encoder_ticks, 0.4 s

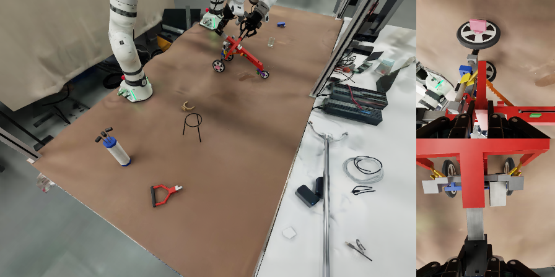R joints 52 23 -2 -90 20 95 44, 293 -4 246, -45 -2 -89, 4 -100 1, 29. L joints -11 16 -22 -123 -60 127 -92, 414 82 194, -29 -72 -63, 89 4 -46, 19. Camera 855 -1124 852, -29 49 -82, 87 49 -2
2642,2306,2024,1020,2279,3125,2549,29,1926,2232,1797,651,1363,3492,1003,19

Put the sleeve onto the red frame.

2632,2336,2020,1054,2275,3118,2538,0,1926,2232,1797,651,1363,3492,1003,0
